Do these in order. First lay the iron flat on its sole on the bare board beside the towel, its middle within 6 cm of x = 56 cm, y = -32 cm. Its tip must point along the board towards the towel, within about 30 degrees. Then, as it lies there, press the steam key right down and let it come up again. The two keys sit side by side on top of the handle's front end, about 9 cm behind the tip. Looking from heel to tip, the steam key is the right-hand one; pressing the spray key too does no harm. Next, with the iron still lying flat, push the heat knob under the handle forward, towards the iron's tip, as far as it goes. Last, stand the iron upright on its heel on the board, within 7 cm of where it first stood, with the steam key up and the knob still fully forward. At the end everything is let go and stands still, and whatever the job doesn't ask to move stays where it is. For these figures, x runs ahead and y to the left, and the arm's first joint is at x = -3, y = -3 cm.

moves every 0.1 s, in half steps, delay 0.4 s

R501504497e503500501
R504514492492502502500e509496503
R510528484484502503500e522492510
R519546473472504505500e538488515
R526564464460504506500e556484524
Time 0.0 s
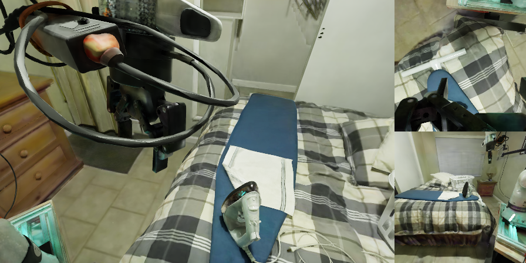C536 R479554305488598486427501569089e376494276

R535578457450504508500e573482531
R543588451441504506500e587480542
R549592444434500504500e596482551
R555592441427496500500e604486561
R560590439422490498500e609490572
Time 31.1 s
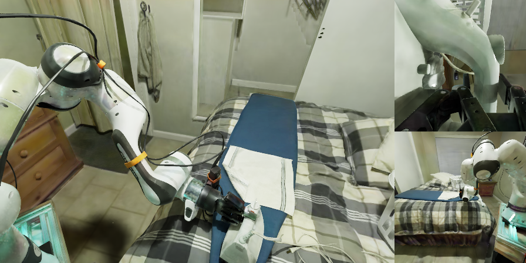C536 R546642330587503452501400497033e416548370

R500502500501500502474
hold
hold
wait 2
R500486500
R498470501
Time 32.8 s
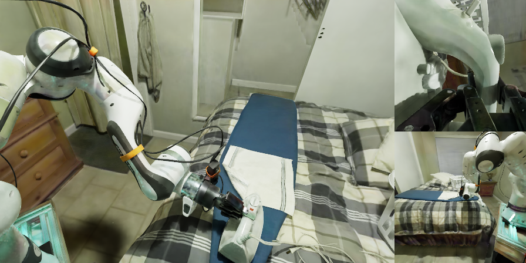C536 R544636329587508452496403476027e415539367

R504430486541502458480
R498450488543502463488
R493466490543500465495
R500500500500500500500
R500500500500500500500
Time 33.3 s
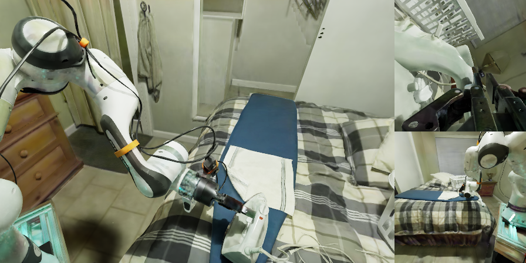C536 R544628328588505453478416450009e412534366

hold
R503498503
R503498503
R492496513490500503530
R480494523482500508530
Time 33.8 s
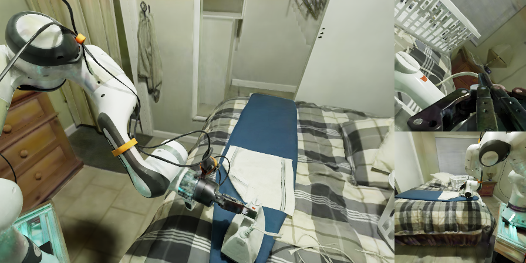C536 R543626326588504452471426440001e412532365

R466496538468500517540
R454498546459502522536
R454510546453502523539
R460520544450504522529
R476536535448504521520
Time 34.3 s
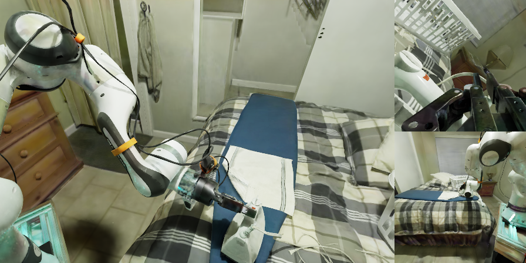C536 R542626327588505453474422443018e411532365

R491548530447504519510
R510554526447504519500
R525560519449504516500
R536554507456504512500
R541548497463504510500
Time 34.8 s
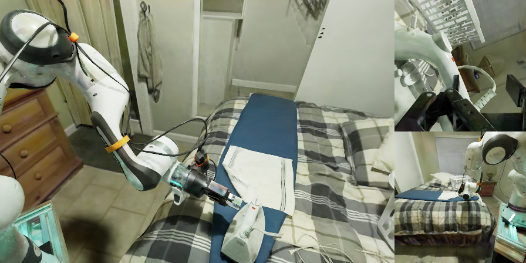C536 R535631336588507453489407466062e407532365

R548534485474504504500
R548524478483504499500
R541518483489502497500
R537514484491502499494
R532514490491500499494
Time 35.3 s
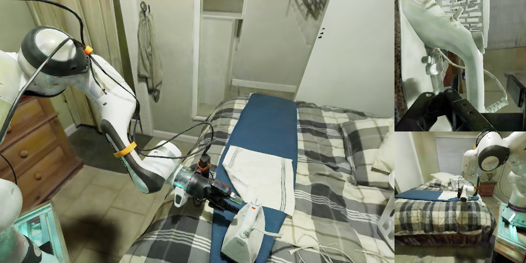C536 R538639339587507452502401489063e412538368

R531512492494498500500
R531512492494498500500
R529510493494498500500
R529508493493498498500
R529508493493498498500
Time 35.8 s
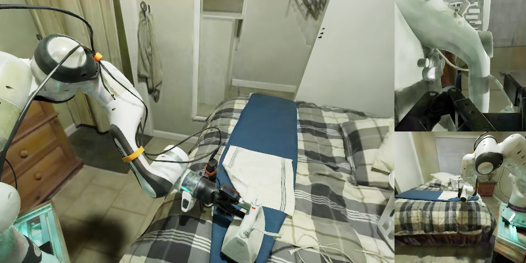C536 R543640336586505450501400493056e416542368

R528508495494498500500
R524508497494496500500
R521508500494496500500
R517510501494496500500
R513510502494498500500
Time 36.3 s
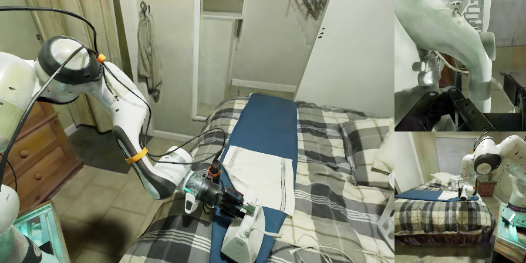C536 R546640334586504449501400493056e418543368

R513510502496498499500
R513510502495498497500
R511510501495498497500
R509508501
R504504501
hold
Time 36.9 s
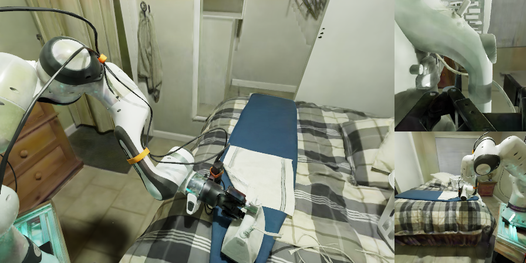C536 R548640333586505450502400493056e419543368

hold
R496496499
R493498498
R493498498
R493498498
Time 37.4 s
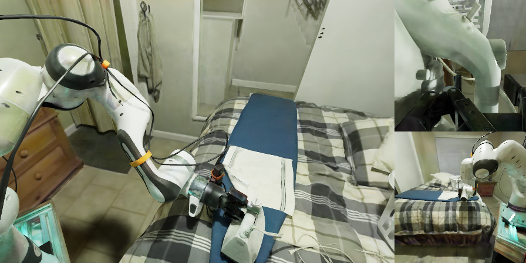C536 R550641334587502451501400497056e419548369

R494498500
R496498499
R495498497
R495498497
R497498497
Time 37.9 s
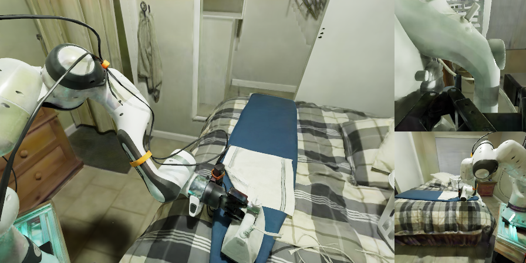C536 R550641334587502451500400496056e419548369

R497498497501500502460
R497498497501500502460
R497498499501500502460
R498498501500500500460
R499498503500500500468
R501498502500500500474
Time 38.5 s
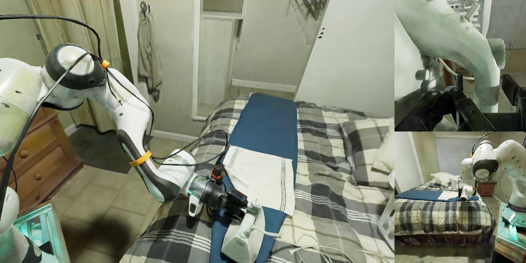C536 R549641334587503451500400496048e419548369

R501498502500500500474
R501498502500500500474
hold
hold
hold
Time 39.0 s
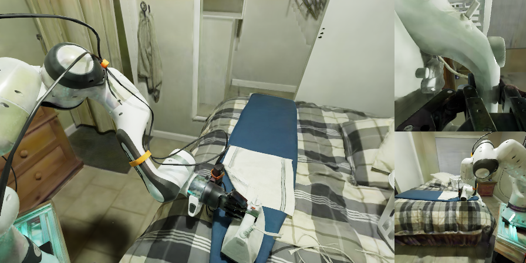C536 R549641333587503450501400495027e419547369

hold
R501482502
R501466502
R497446499507500496490
R497428497513500489490
R498414492525498479490
R500402487531498471490
R501404483536498468490
R501408483539498464490
R501424483541498464490
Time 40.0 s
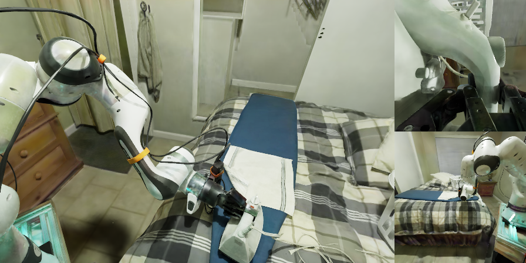C536 R547640334586506450501401489027e418543368

R501434485540498462490
R504438486540498462490
R506436486540498460490
R506430487541498458490
R509426489541500458490
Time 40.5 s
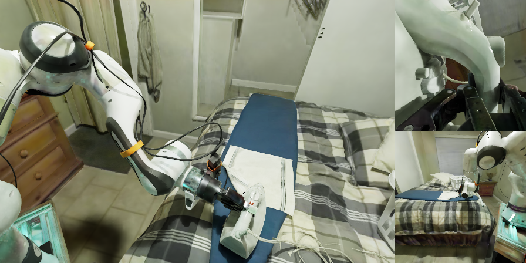C536 R545632331587507450487407464027e415536366

R509426489542500455490
R509426489542500455490
R509432489542498455490
R509436489542498455490
R509440489542498455490
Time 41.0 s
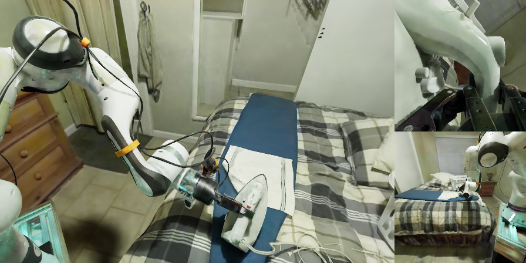C536 R543631329587507451473424441027e413534365

R509444489542498453490
R510450491542498453490
R510454491544498452490e499496498
R510462493544498452490e504502501
R510468493544498454490
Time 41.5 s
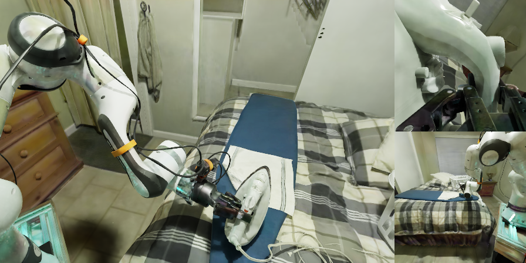C536 R541630326587507450460449424027e412532365

R512476492544500454490
R515480489544500454490
R517492486544500452490
R518504484544500452490
R520510485542500453490
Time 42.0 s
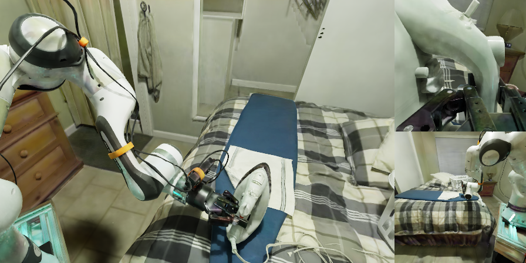C536 R538631324587505450453477415027e412532365

R523512486538500454490
R527506493525500460490
R530502497514500466490
R534498500506502473490
R534498500502502474490
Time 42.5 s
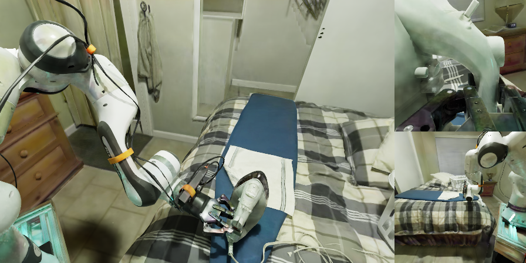C536 R535639322587506450450513414027e415536366

R533494498501502477490
R530496497500500479490
R528500497500500481490
R528502495499500484490
R518504496501500489490
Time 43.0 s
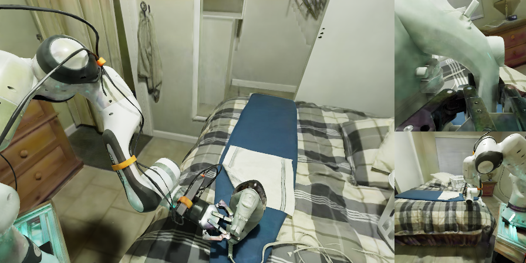C536 R535646322587505450451523416027e417542368

R510506497501500496490
R504504499501500496528
R497504499499500496528
R497504499499500496528
R497502499501500496519
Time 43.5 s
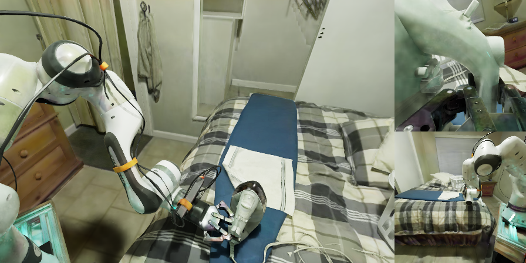C536 R536646322587502451452525416027e417545369

R496502499501500496509
R493500498
R480500504
R468498510
R445496524
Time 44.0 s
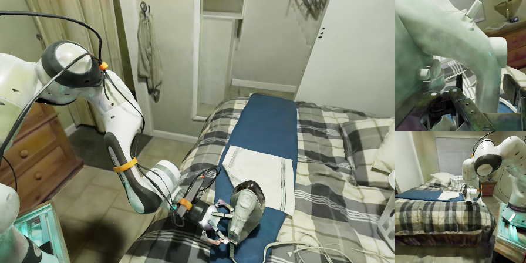C536 R536646322587502451452525416054e417545369

R425494534
R428494531
R428490529497502497534e465470496
R434486523495504497534e472470492
R443486518497504499531
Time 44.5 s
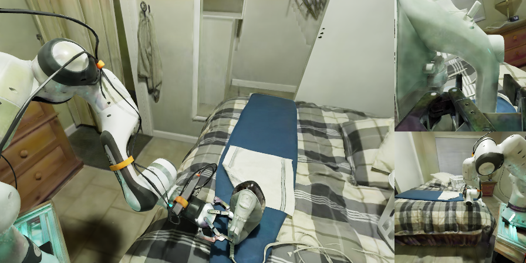C536 R531647325587503451452526416055e414543369

R452486513497506499521
R464486507497504499512
R463474508497504497500
R459462509497504497500
R466466507497504497500
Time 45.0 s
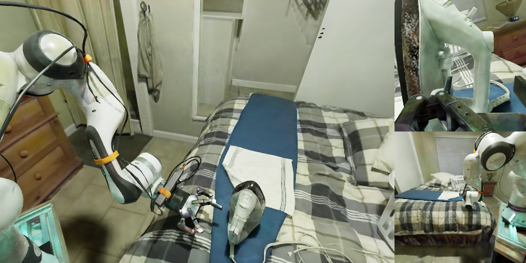C536 R519646333588502452453527416082e407538369

R475476502
R487486494
R494492489
R498496488497504497500
R499496492497504497500
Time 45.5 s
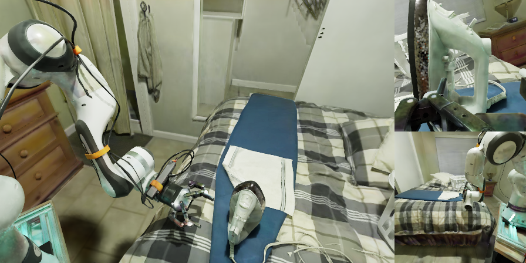C536 R513641336588502452453527416089e403533367

R500498494
hold
hold
R503504501
R504504501
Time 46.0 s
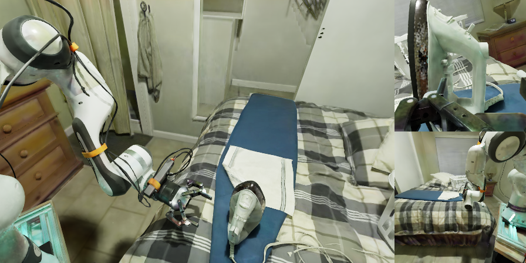C536 R512640335587502451452526416089e402531366

R504504501
R504504501
R504502501
R505502503
R503502503
hold
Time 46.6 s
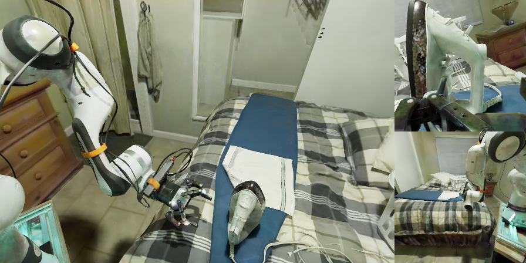C536 R511640335587501450451526417089e402531366

hold
hold
hold
hold
hold
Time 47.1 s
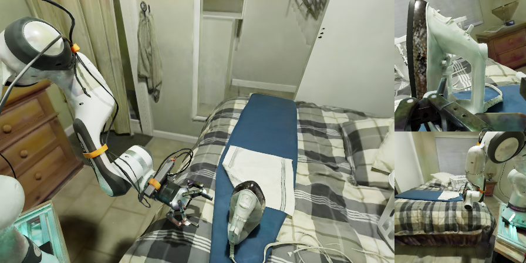C536 R512640335587501450452526416089e403532366

hold
hold
hold
hold
hold
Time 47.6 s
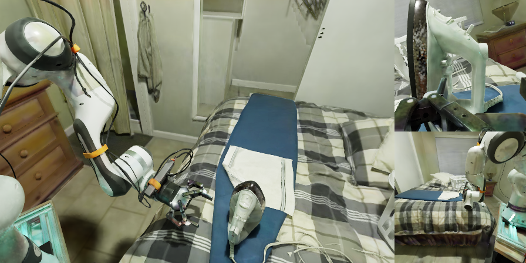C536 R512640335587501450452526416089e403532366

hold
hold
hold
hold
hold
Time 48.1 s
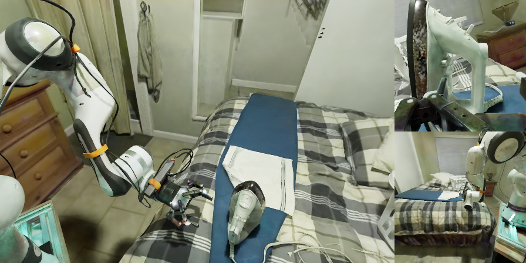C536 R512640335587501450452526416089e403532366

done
